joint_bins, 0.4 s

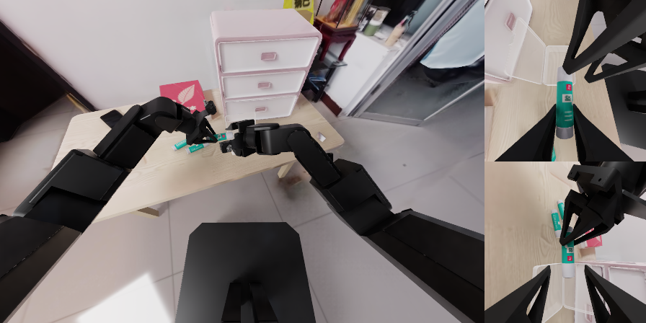R joints -29 14 40 -107 16 56 32, 522 58 119, 49 68 -54, 63 16 76, 54. L joints 33 -34 -33 92 58 -46 -69, 536 119 101, 15 -62 -77, -97 -23 0, 24. Torso joints 160. Base. Camera 217 23 483, 50 -1 -87, -1 -100 1

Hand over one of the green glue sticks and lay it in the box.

120 117 139 148 141 123 120 140 128 128 128 128 128 128 128 34 128 128 128 128
